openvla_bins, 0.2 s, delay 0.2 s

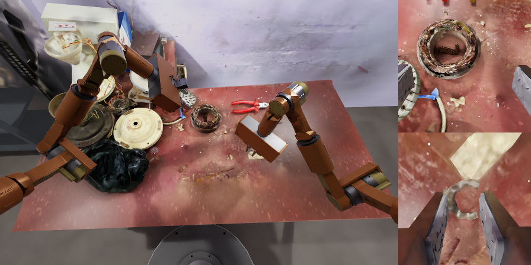R 195 72 713, 0 48 88, 70 63 -34, 17. L -45 -112 640, 55 30 78, 18 87 -46, 59. Base. Head 0 62. Camera 722, 0 -47 -88

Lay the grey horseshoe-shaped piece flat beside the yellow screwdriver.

145 110 153 129 129 129 0 128 128 128 128 128 128 179 128 128 128 128 128
